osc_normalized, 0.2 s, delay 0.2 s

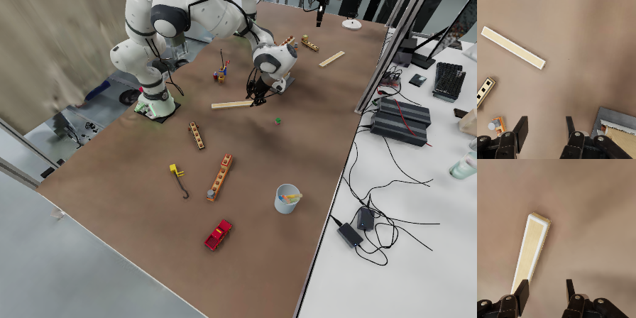R 442 -300 75, -47 -8 -88, 78 -50 -37, 49. L 594 227 304, 7 16 -99, 18 -97 -14, 48. Camera 850 -1135 850, -29 50 -82, 87 49 -1

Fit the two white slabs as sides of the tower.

[-0.128, 0.030, -0.036, -0.190, -0.013, -0.118, -0.13, 0.042, 0.080, -0.104, 0.065, 0.030, -0.217, -0.09]
